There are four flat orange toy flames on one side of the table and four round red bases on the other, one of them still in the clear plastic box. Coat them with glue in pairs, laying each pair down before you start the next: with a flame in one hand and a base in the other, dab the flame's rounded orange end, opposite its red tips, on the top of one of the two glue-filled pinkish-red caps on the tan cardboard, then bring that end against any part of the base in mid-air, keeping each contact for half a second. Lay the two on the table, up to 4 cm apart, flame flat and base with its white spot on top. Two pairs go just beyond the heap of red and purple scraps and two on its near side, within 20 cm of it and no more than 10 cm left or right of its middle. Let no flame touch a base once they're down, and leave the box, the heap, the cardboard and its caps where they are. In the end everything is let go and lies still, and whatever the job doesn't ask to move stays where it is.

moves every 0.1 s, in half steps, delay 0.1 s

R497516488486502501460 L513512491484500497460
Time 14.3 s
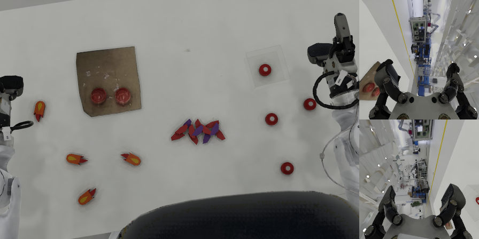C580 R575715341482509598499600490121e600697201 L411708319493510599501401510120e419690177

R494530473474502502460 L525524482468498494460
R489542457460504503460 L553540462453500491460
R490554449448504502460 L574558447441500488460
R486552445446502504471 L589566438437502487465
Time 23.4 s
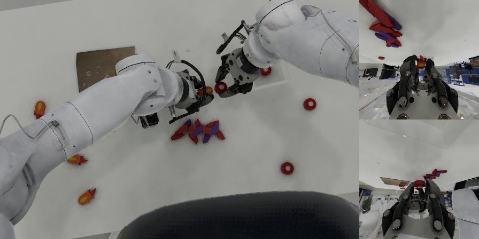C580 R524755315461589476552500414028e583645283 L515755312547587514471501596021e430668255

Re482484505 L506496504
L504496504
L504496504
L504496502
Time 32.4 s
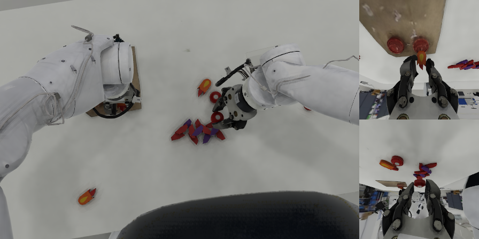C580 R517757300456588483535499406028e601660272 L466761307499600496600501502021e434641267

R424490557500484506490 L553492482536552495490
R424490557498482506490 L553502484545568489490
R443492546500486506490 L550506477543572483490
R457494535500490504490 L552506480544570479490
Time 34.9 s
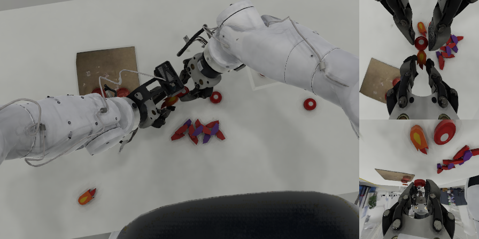C580 R501755313454585475547500412028e574655281 L493758307552578534554501416021e427638265

L508492507
R516502503 L496502502496486506490
R531502508 L484510499491470513490
R548506501 L485520511480452521490
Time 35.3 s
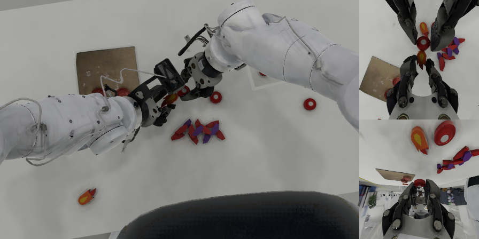C580 R504755313454585474548499412028e576651282 L492758309542582538567501426021e430639266

R556508496 L487532515470440526490
R553508486504520494490e558466502 L499534520466438524490
R551506484507536488490e572460497 L501538518465436520490
R556506472503552480490 L497542510471448514490e548556495
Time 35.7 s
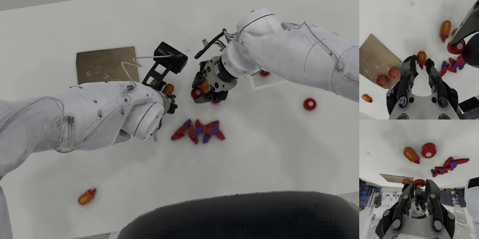C580 R514757311456589486531500405028e586648281 L492764314513595530592499462021e438644267

R550504474504568476490 L496546502477460510490e541556491
R543502465499558480490 L491542491485478507490
R539502465499544486490e556510478 L493530489494494504490
R525502484500524494490e537514483 L489520489496500502514
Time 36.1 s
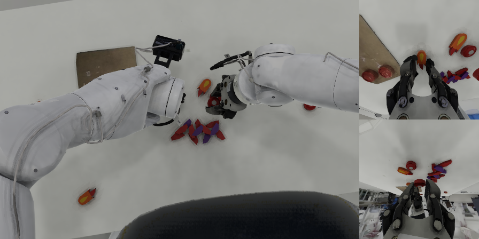C580 R522758305466594502494500400028e596645279 L493769315507597525597500475021e444651266

R509500491498508500490 L489514489496500502511
L489510489498500504509
R504500504 L489510487
R504500504 L491510487
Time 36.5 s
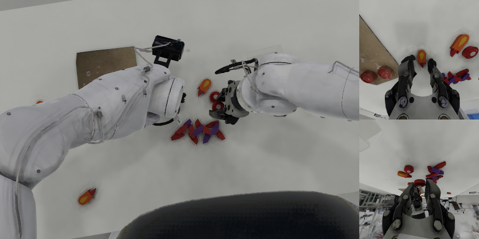C580 R522758304466594502492500400028e599647278 L493769315507597525597500475031e444651266

R504500504 L489510487
R483504511 L491508489
R461510515 L494504494
R434516519 L490484497
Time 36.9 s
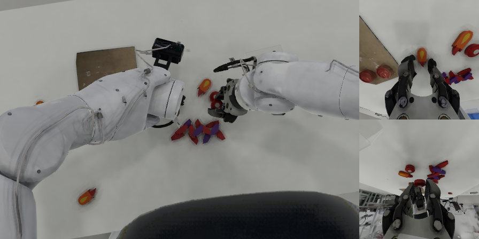C580 R517759307466594503492500400028e594650279 L491770314506597523597501475031e442650266

R424520523e444554504 L488466497
R422528522e440564498 L448458494500498498511
R424536519 L413460486502498498511
R447542512 L381474481504496498507
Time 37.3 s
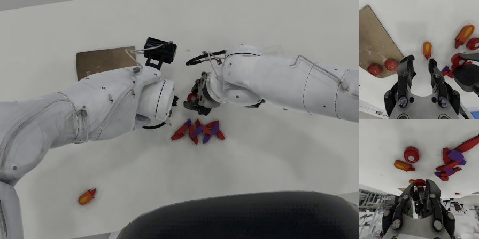C580 R504764311466594503492500400028e585657279 L482763312506597524597500476040e434645265

R467542508 L379488477504496498500
R490534503e481538485 L373496475504494500500e399484459
R498524498e495532486 L375496475506494500500e403488453
R500512496498500502514 L380498473504492496500
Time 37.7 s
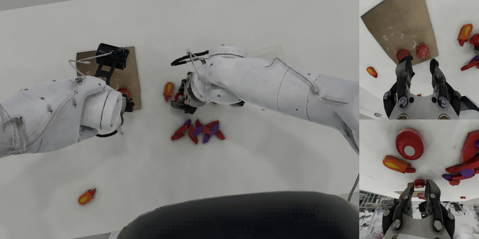C580 R500770312466594503492500400028e577663278 L457762308505596528598501479041e415639259

R502506498498500500513 L380498471504494498500
R502502502500500500511 L373496475504492500500
L375496475504492498500
L377496479506494498500
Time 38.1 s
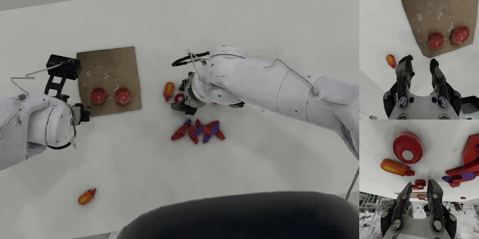C580 R500770312466594503492500400039e577664277 L429761302506595532599500483041e399636247

L379496477506494500500e444494436
L409498483504494500500e458500447
Re504510494 L437498487504494498500
Re504510494 L474498498
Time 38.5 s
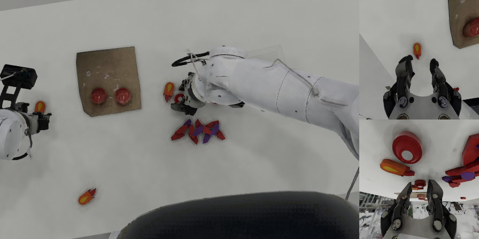C580 R500770312466594503493500400039e578665277 L414761299505594534599500486041e392635239

L490498499
L502498502
hold
hold
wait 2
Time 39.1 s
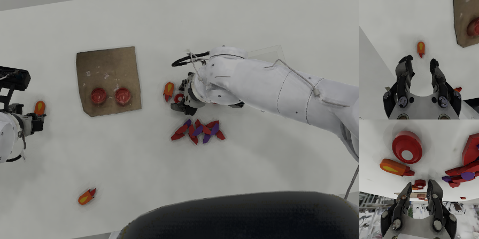C580 R500771312466594503492500400039e578665277 L413761299505594535599500486041e391635238

hold
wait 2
R502480500 L500508504
R502460500 L501518508
R524430502500500500509 L503524508
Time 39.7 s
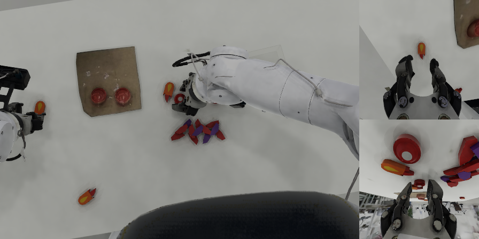C580 R501768312466594502492499400039e582663277 L412762300505593535599500486041e391636239

R550414500500500502509 L504524506
R588436504502500502506e604470481 L502522506
R610464500e607484468 L502522506
R623488493 L503522508
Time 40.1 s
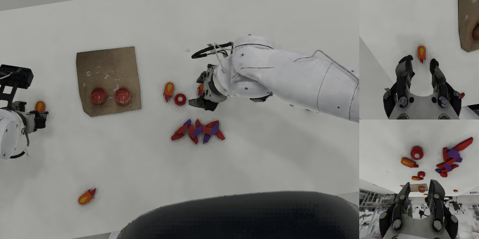C580 R517755312466594502493500400047e598657274 L413766301505593535599500486041e394639241

R621496493 L504524506
R623498495500498500500 L504522506
R625500495 L502518504
R627498495e570488443 L502510502498502500460
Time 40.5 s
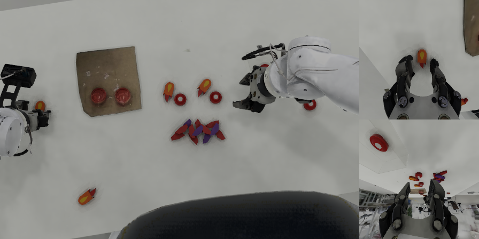C580 R542755311465594502494500400047e615653266 L413770303505593535599500486041e396642243

R627498495e564492440 L502506500498502500460
R623500495 L502502498500500500471
R623502495500500500500 L502502498500500500479
R623510497 L502502496500500500479
